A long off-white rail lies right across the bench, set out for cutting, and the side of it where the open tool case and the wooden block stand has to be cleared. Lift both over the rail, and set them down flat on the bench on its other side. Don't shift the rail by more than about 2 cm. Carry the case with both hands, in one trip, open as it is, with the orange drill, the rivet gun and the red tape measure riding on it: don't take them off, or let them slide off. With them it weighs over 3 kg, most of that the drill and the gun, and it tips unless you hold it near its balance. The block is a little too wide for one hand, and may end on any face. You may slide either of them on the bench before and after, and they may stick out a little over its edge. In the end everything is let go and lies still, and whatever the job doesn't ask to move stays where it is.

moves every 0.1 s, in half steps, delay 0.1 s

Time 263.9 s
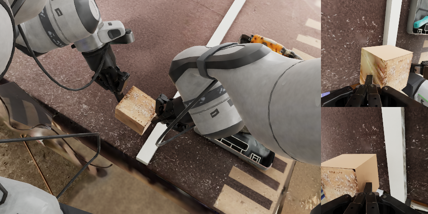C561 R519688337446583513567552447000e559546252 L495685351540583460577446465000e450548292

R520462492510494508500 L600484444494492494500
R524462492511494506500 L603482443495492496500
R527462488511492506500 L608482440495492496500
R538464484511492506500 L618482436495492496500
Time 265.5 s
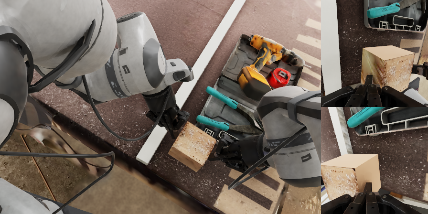C561 R558689311445582515566554448000e559544233 L534688325540583462577447465000e459547284

R485536524506490506500 L567544477491492495500
R477538534506490506500 L560542487492494493500
R477538541506492506500 L560534493493494491500
R478528543507492505500 L563518497494494492500
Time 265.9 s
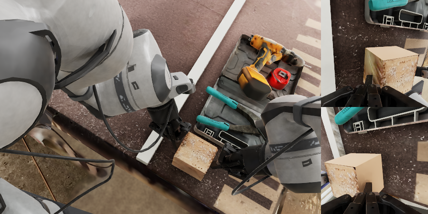C561 R560694308444582514566554448000e562544238 L536696321540583461578447467000e463549289

R480528544508494503500 L564514499494496492500
R480528544508494503500 L565512502494496492500
R480522544508494503500 L566508500494496492500
R480520544508492503500 L564508499494496492500
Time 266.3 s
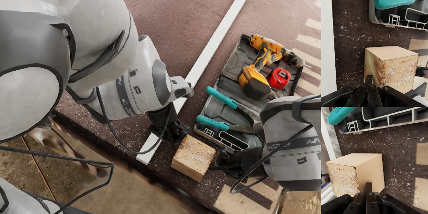C561 R560699308444581514566555448000e566545244 L536700321539583461578447467000e465550293

R478520543508492503500 L564506499494496492500
R478520543508494501500 L562508499494496492500
R479522541508494501500 L565508497495496490500
R477526541506494500500 L563512497494494492500
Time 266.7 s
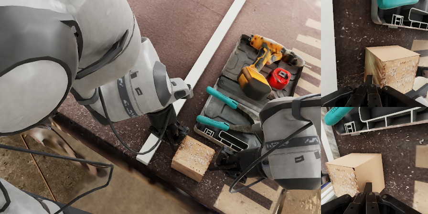C561 R560700308443581515566555448000e567545247 L536702322540583461578447467000e466551295

R478528539506494502500 L563514497494494492500
R478524539506492502500 L563512497494496492500
R476522538506492502500 L561508494494496494500
R476518538504492501500 L561506494494496494500
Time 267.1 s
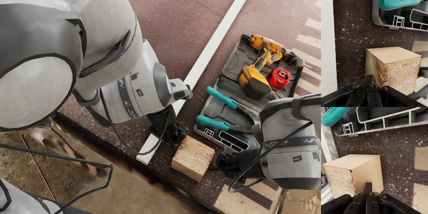C561 R560702309443581515566555449000e568546249 L536704322540583462578447467000e466552296

R476514538504494501500 L561504494494496494500
R476514538506494502500 L560502493494496494500
R476512538506494502500 L560500493494496494500
R476512538506494502500 L560500493494496494500
R476512538506494502500 L560500493494496494500
R480510533506494502500 L553500495494496494500
R484508528506494502500 L543500498494496494500
R499504515506494502500 L522498504494496494500
R513500500506494502500 L499496510494496494500
R526484488506494502500 L479482516494496494500
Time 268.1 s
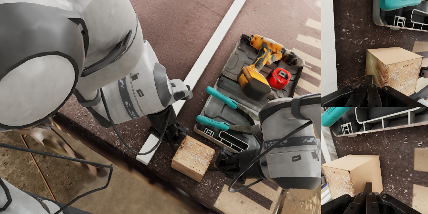C561 R560703309443581515565556449000e569546249 L536704322540583462578447467000e466552296

R540470478504492499500 L462466523494496494500
R543436481505494498500 L462430525496496494500
R540408489506496496500 L469394521498496495500
R533396497506498496500 L481382517
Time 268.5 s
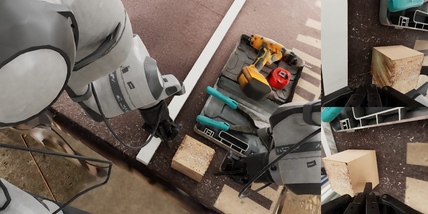C561 R564699305440579513565557450000e568545244 L531701325542582460577445468000e464551294

R528398499506500494500 L488382511
R523420500505500493500 L492406504
R522442499505500493500 L494430500496494501500
R516468502505500493500 L496456499496494501500
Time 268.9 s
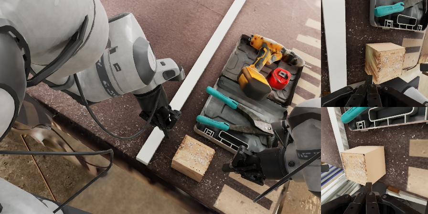C561 R566686304440579514565558451000e560544231 L529687326543582461576444467000e457546284

R516484503502500494500 L497474501496494501500
R515492505 L501484503494494500500
R516496508 L503486503494496500500
R516496510 L504486506494496500500
